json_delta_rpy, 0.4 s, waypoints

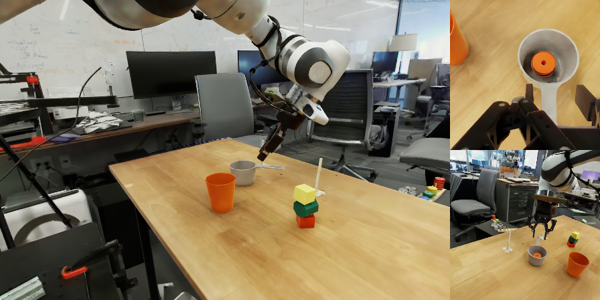R 662 198 97, -39 41 -82, 71 70 1, 52. Camera 198 -342 337, 50 81 -30, 84 -54 -5

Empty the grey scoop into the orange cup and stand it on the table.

{"arm": {"position": {"x": 0.0, "y": 0.2, "z": -2.0}, "rotation": {"roll": -0.5, "pitch": 0.9, "yaw": -0.5}}}
